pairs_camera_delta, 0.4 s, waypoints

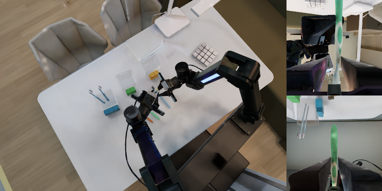R 59 -3 836, -86 51 11, 48 86 -19, 11. L 59 -14 766, 51 -75 43, -85 -51 13, 22. Camera 1032, 0 -21 -98

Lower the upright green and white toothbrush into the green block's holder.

R: position x=+0 y=+0 z=+0 rotation rx=-0.1 ry=+0.3 rz=-0.1 grip=+25 | L: position x=-3 y=-2 z=+0 rotation rx=+0.1 ry=-0.7 rz=-0.6 grip=-22
